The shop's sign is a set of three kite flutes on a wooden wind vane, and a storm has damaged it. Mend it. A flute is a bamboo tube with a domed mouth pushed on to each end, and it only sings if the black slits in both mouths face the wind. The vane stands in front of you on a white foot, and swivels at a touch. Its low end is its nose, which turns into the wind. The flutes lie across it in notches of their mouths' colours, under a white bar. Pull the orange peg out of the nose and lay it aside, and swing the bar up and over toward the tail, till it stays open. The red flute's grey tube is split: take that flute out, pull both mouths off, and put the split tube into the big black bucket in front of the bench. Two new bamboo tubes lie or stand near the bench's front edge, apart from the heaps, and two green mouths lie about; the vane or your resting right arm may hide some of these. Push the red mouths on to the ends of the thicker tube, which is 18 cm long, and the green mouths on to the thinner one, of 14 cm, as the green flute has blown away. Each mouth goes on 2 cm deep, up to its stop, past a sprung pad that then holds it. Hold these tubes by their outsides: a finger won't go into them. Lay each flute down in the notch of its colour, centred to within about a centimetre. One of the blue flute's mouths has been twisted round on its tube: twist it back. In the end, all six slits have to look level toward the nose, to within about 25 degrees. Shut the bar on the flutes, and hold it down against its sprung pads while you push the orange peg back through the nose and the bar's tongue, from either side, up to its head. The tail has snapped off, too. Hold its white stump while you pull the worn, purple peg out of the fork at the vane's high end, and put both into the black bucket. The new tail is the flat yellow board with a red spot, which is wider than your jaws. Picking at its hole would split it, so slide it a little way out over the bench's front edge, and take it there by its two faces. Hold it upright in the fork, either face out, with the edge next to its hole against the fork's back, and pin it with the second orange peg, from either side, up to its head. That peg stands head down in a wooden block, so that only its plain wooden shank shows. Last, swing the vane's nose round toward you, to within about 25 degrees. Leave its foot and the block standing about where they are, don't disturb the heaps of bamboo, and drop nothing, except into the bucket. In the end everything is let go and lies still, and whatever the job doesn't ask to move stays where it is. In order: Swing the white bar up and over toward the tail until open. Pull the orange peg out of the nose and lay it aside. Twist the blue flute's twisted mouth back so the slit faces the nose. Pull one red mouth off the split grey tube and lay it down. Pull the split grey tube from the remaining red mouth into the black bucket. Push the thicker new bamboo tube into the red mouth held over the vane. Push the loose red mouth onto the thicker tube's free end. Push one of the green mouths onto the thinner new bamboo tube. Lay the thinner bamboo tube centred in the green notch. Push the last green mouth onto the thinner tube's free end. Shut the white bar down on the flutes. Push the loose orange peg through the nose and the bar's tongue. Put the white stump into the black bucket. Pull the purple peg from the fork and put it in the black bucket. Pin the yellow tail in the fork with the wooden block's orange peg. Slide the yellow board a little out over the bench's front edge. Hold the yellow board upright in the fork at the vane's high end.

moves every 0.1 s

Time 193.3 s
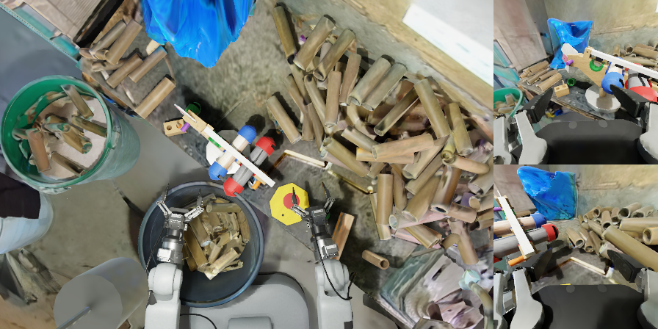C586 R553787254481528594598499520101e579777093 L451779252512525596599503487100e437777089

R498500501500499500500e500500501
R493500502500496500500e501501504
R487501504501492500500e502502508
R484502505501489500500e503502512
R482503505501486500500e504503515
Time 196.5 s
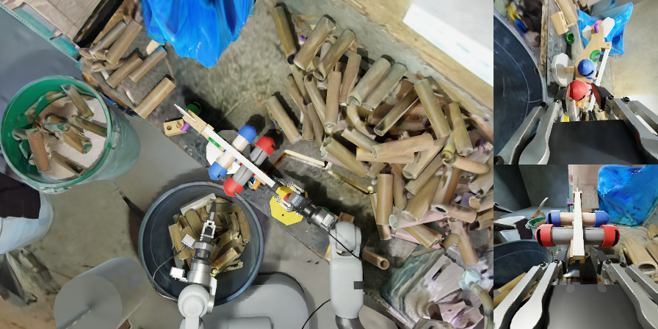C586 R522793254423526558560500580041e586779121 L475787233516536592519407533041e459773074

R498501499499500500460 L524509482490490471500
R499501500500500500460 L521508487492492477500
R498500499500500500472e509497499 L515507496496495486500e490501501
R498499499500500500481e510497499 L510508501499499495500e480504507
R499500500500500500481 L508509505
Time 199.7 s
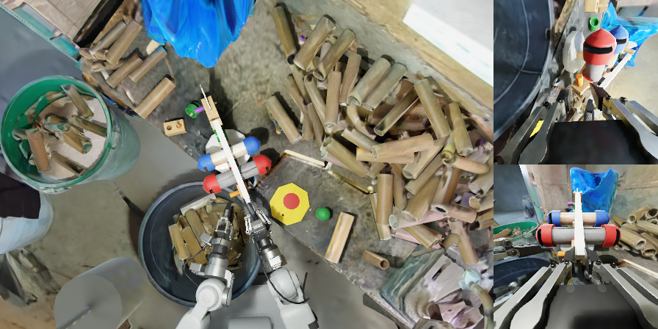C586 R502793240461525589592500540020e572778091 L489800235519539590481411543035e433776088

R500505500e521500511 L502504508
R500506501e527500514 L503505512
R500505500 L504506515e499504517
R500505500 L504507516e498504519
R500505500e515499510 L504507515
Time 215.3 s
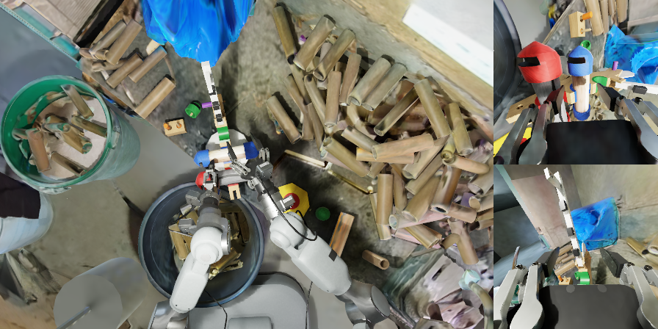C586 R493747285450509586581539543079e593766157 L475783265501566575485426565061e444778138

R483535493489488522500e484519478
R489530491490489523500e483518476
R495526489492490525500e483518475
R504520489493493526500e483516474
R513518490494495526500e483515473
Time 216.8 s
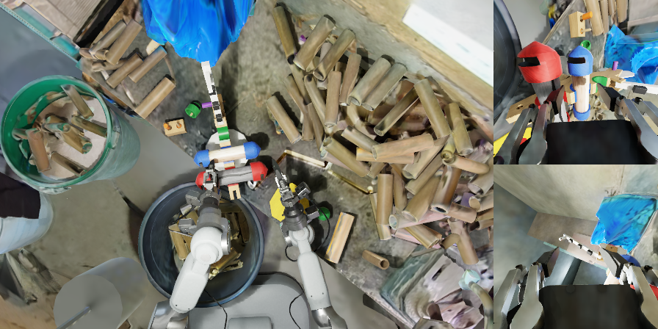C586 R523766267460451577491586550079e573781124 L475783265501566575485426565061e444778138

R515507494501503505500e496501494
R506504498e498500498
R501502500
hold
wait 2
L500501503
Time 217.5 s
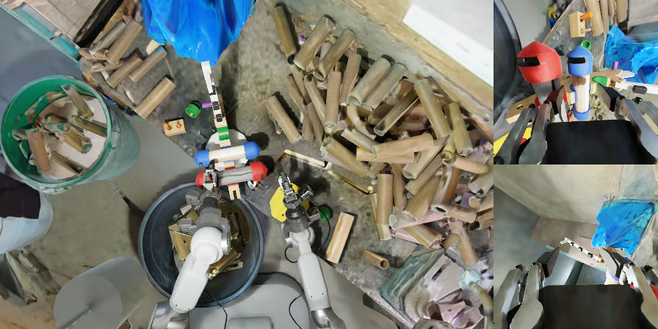C586 R527768266464449578488585551079e573782123 L475783266501566575485426565061e444778138

L500503505
L500507508e488496506
L500510511500501499500e486495508
L498512514
L498513515
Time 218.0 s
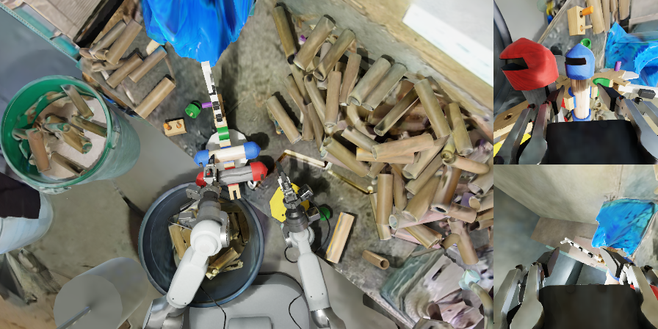C586 R527767266464449578488585551079e573782123 L475788271502566575485425565061e441776141

L499513514500501501500
L500512513e494496508
L500510509e492496508
L499507507
L500504503499501500460
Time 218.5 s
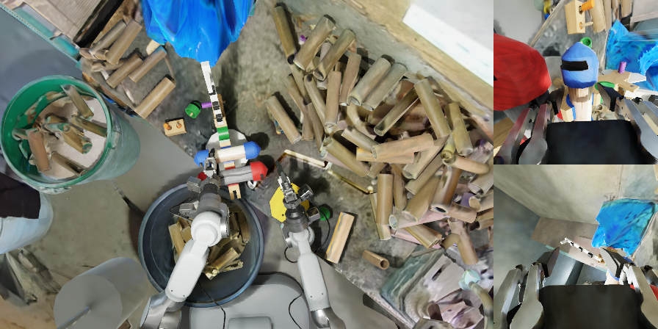C586 R527767266464449578488585551079e573782123 L475792276502565576487425565056e439775143

L501502500499501500460
L500500500500500500460
L500500500500500500460
L500500500500500500460
L500501499500500500460
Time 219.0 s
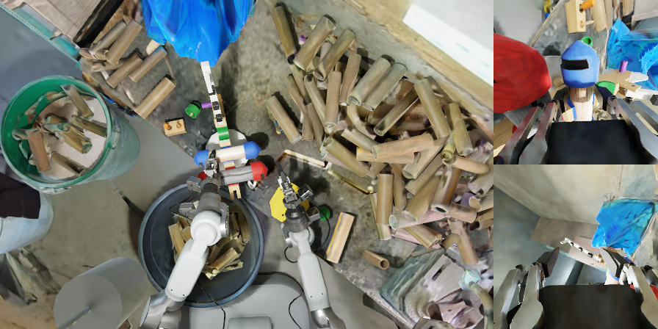C586 R527767266464449578488585551079e573782123 L475792276502566575487426565045e439775144

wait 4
L500496500
L500492500
L501484500
L501475500
L503462496504500500490
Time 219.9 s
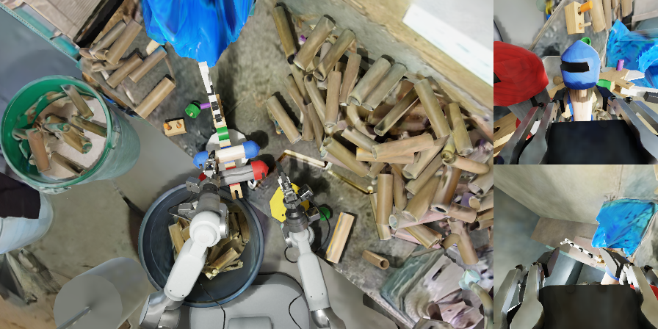C586 R527767266464449578488585551079e573782123 L475787275502567575487426566045e438774145

L503455492507500501490
L505452484510501501490
L506451479511501501490
L506463481509500501490
L505473487507500501490
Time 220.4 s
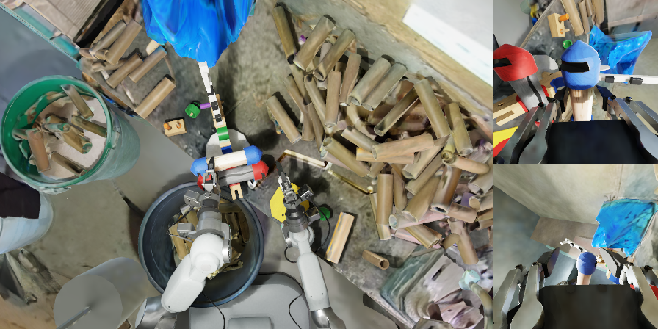C586 R527767266464449578488585551079e573782123 L476767267500555583489417555045e436774143

L503486493503501500490
L502494497e505502497
L500497500e506502498
L501497500
L500497501
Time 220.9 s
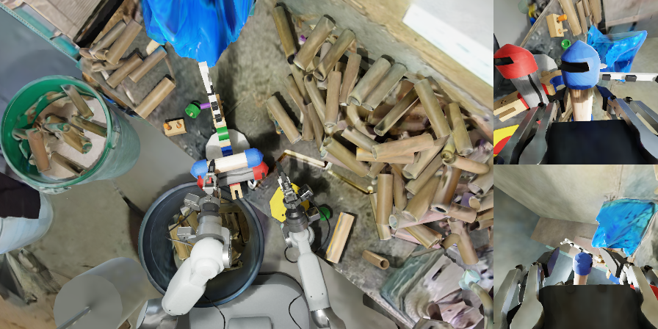C586 R527767266464449578488585551079e573782123 L477765266501554584489417554045e436775142

L501497501
L500497501
L501497501
L500498501
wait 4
R494500499498500499500
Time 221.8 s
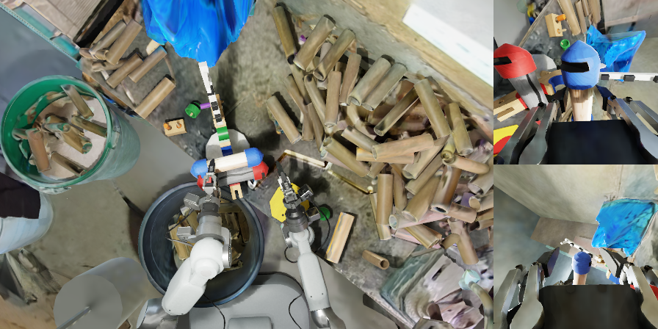C586 R527768266464449579488586550079e573782122 L477765266501554584489416554045e437775142

R489500499497500499500
R477497497496500499500e507499496
R468497497494501499500e508499497
R461496496494499499500
R463495498494499499500
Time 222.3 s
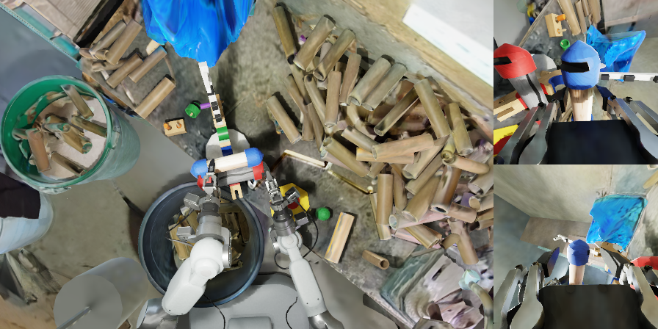C586 R515768266465459584491591541079e573782121 L477765266501554584489416553045e437775142

R473492505496500499500e504499509
R480490509e509498517
R485490514
R490491516
R494494513e508496519
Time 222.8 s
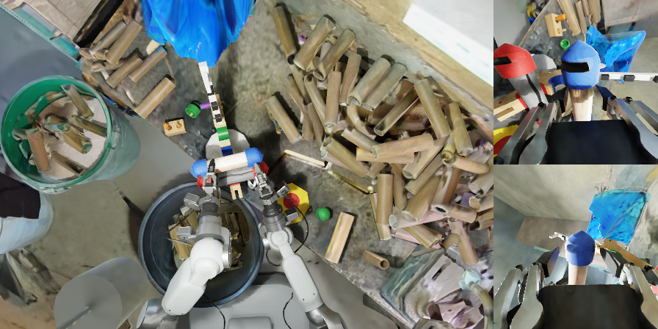C586 R507764271465461585491592539079e573781127 L477765266501554584489416553045e437775142

R495496509e513496517
R495499504499499499460
R498499501499500499460
R500499500500500499460
R500499499501500500460
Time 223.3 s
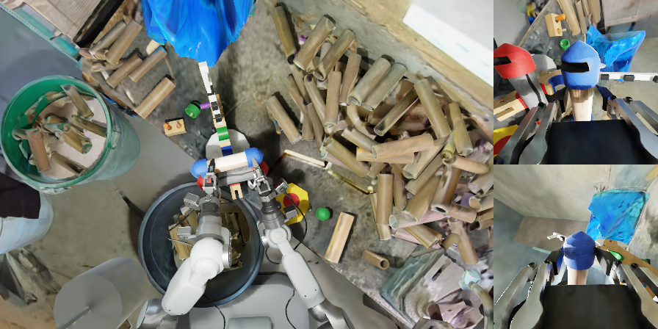C586 R506764273465462585492592538060e576780131 L477765266501554584489416553045e437775142

R500499499501500500460
R500499499500500500460
hold
hold
hold
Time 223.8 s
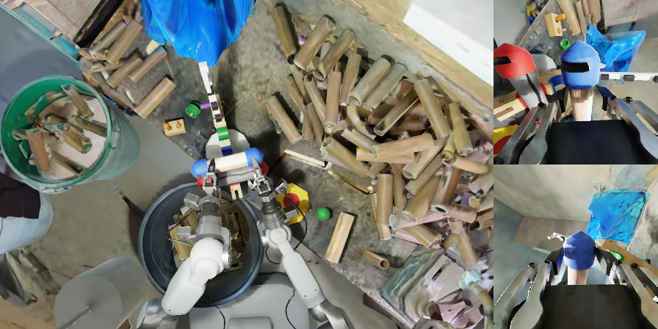C586 R506764273465462585492592538060e576780131 L477765266501554584489416553045e436775141

hold
R500500500498500499490 L500500500503500501490
R500500500495500499490 L500500500506500501490
R499501500490499498490 L500500499512500502490
R499501500486499498490e523495498 L500500499516500503490
R500500498485500497490e526493501 L501500498519500504490e505511455
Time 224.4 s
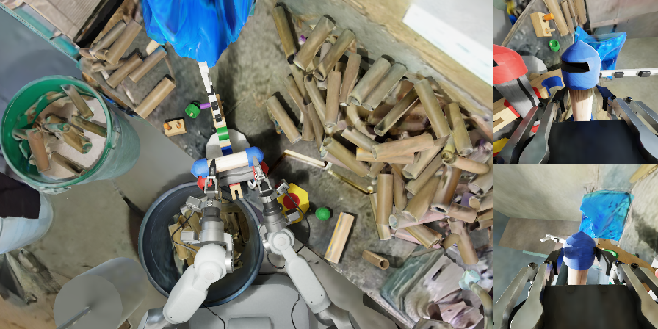C586 R506764274464474589494596526060e581779130 L477764267500539592492408539046e436778132

R497500498484500496490 L500500498521499504490e507509454
R496500498482499497490 L499502498520499503490
R497501497482499497490 L499502499520500503490
R498500498483499497490 L500501499521500504490
R499502498482500497490 L500501499521500505490
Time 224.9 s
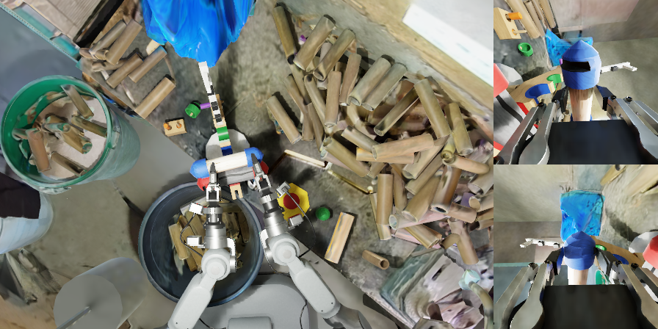C586 R506764273463508593502600492060e588776134 L476763267497497600501400497046e438780114

R500502499482500497490 L501501500521500504490
R499501499482500497490 L501501500521500504490
R499502499482500497490 L501501500520500504490
R499501499482499497490e502489533 L501500501520500504490
R499500500484499497490e500488534 L502499502520500503490
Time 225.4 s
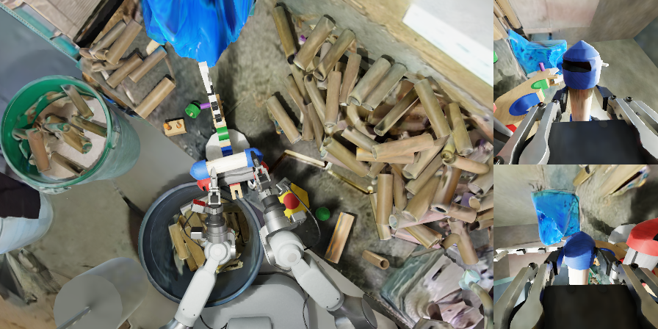C586 R506765273464539585508592462060e588773146 L476762266499460591509409460046e443781114

R499500500485500497490 L502499502519500503490
R499501499488500498490 L501500502513500503490e501498526
R498501500492500499490 L501500503509500502490e495497523
R499501499496500499490 L503499502505501502490
R499502499 L502500502
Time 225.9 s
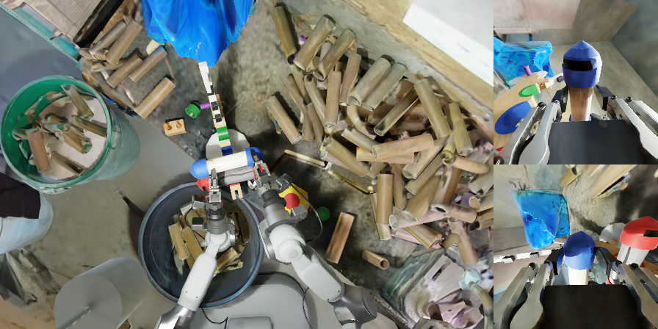C586 R506765273466551579511585449060e586769156 L476762267501443582512418444046e444781124

R499502498
R499502498
R499502498
R499502499
R499501499
R499501499
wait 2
R499501499500500500517
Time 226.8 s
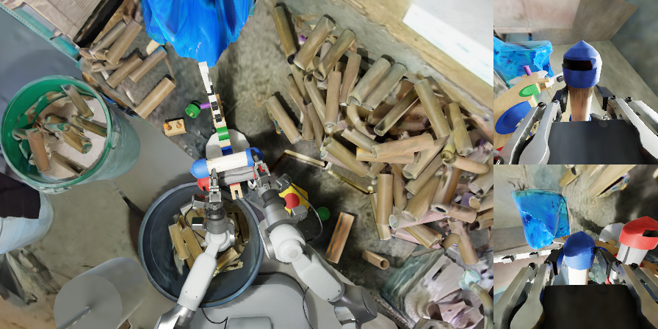C586 R506765273466552579511585448060e586769156 L476762267501444583512418444046e444781124

R499501499500500500517
R499500500500500500515
R502498501500500501505
R502498501
R503499502
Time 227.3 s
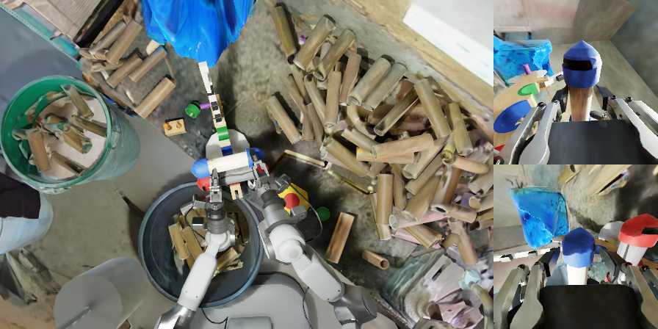C586 R505765273465552578511585448076e587769156 L477762267502443582512418444046e444781124

R501499501
R503497496
R505494492
R512488486
R519484482
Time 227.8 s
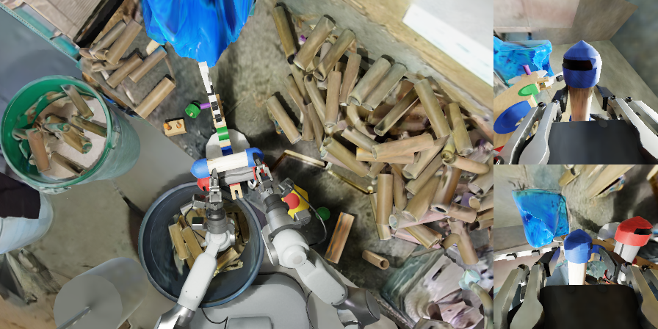C586 R509762269465552578511585448076e589769154 L477762267501443582512418444046e444781124

R528482486501501500514 L500501500499500500490e490498504
R533483491501500500514e518498487 L500501500498500499490e488498503
R529487496500500500512e514498490 L503503502492501499490
R523491499500501500505 L500506504486500497490
R511496500 L499509504480500496490
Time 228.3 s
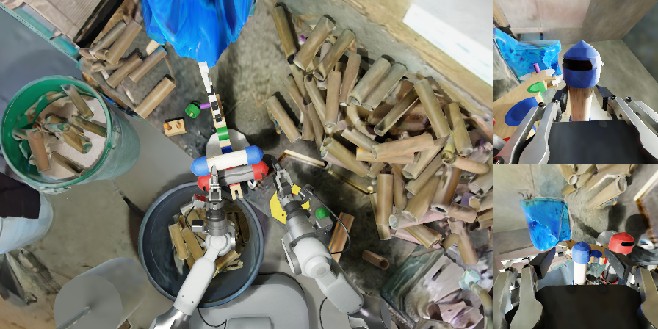C586 R521756266466552578511585448091e597768150 L476765269499457590510410458046e439780122

R504499500 L500512505475500495490
L501510503473501494490
L501508503473501493490e491498495
L502508503473501493490e501500502
L500509504473500493490
